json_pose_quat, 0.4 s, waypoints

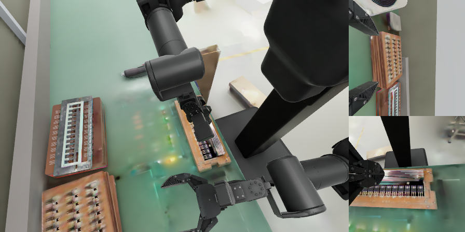R 231 -12 99, -42 2 -91, 90 -4 -42, 0. L 479 229 188, 95 -14 -26, -14 -99 2, 108. Camera 449 265 724, -16 -48 -86, -95 32 0
{"right": {"position": [0.231, -0.012, 0.099], "rotation": [0.158, -0.707, -0.673, 0.149], "gripper": 0.000}, "left": {"position": [0.479, 0.229, 0.188], "rotation": [0.050, 0.793, -0.049, 0.605], "gripper": 0.108}}

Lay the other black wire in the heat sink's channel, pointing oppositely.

{"right": {"position": [0.231, -0.011, 0.088], "rotation": [0.160, -0.707, -0.673, 0.147]}, "left": {"rotation": [0.051, 0.793, -0.049, 0.605]}}
